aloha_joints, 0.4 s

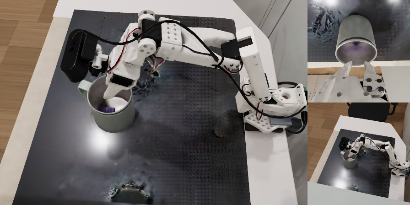R joints -5 28 -47 80 88, 307 32 123, 47 4 -88, -1 100 4, 23. Camera 210 260 526, 3 -45 -89, -100 -6 0
[-0.086, 0.483, -0.814, 1.400, 1.531, 0.20]

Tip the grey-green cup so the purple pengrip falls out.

[-0.006, 0.495, -0.869, 1.462, 1.378, 0.22]
